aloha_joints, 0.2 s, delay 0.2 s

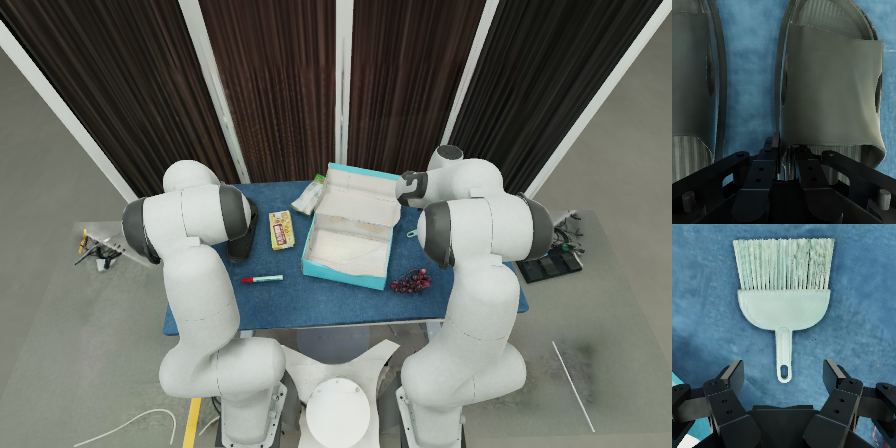R joints 10 20 -13 -126 7 146 14, 556 -285 96, 0 -1 -100, -92 -38 0, 70. L joints 6 26 10 -129 -37 160 0, 532 423 42, 18 -8 -98, 8 -99 10, 7. Camera -149 8 1164, 53 2 -85, 2 -100 0
[0.111, 0.459, 0.179, -2.251, -0.638, 2.787, -0.006, 0.08, 0.171, 0.352, -0.231, -2.202, 0.131, 2.546, 0.240, 0.82]

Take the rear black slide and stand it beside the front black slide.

[0.119, 0.475, 0.167, -2.243, -0.642, 2.812, 0.012, 0.00, 0.171, 0.343, -0.231, -2.208, 0.131, 2.546, 0.240, 0.83]
